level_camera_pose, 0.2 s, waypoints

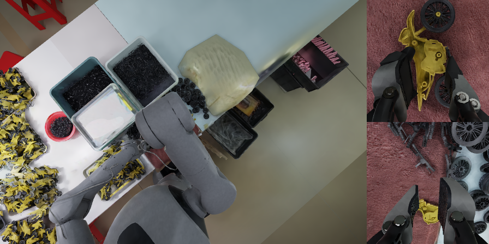R -37 867 98, -5 95 31, 67 -20 71, 21. L -118 893 -60, 64 74 22, 35 -2 -94, 30. Camera 930, 0 100 5, 100 0 0
R491717275495595531567480571021 L471723235564574522535498406030

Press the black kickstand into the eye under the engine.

R490717275495595531568480571020 L471725235564574521534498406000
